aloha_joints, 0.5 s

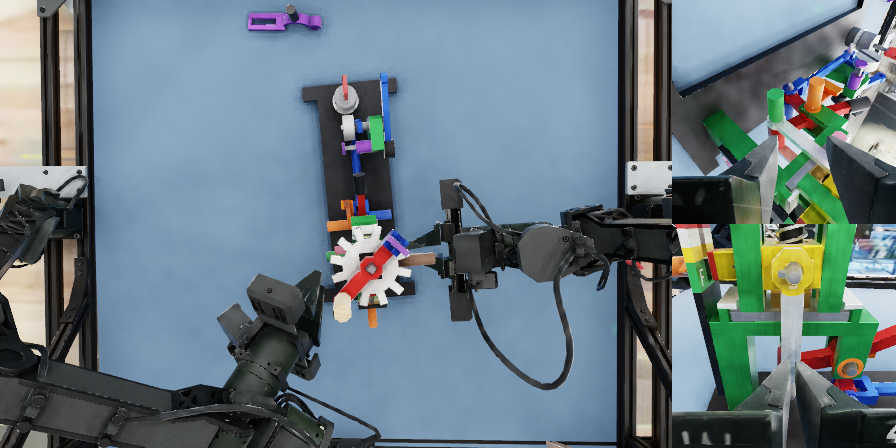R joints 9 106 18 75 4 1, -48 -69 96, -8 98 -21, 100 9 1, 3. L joints -31 120 91 -59 -52 158, -92 46 126, 66 -43 -62, 71 7 71, 29. Camera 4 2 697, -2 3 -100, 0 -100 -3
[-0.542, 2.092, 1.584, -1.028, -0.906, 2.750, 0.36, 0.149, 1.842, 0.315, 1.304, 0.073, 0.016, 0.04]

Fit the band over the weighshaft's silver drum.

[-0.542, 2.092, 1.584, -1.028, -0.906, 2.750, 0.37, 0.159, 1.756, 0.265, 1.269, 0.086, 0.019, 0.03]
